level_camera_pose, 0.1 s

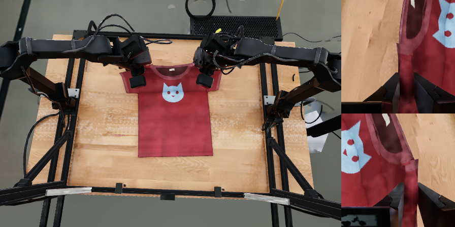R 125 757 395, -42 86 29, 28 -18 94, 12. L -106 765 391, 41 88 24, 19 18 -97, 12. Camera 913, 1 97 25, 100 -1 0
R531689349458586529528482594012 L474691348541588524519518403012

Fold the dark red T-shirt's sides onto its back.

R531688345457585530529482594000 L474690344543586526520519404000
